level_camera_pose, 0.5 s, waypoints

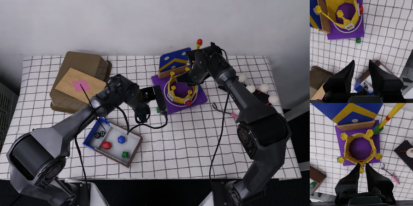R 153 696 402, -5 99 14, 97 1 24, 14. L -29 690 293, 21 96 16, 26 10 -96, 36. Camera 850, 1 91 41, 100 -1 0
R538674350495599514597501524014 L493673323521596516526510404036

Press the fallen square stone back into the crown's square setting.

R534675349495599513582497557017
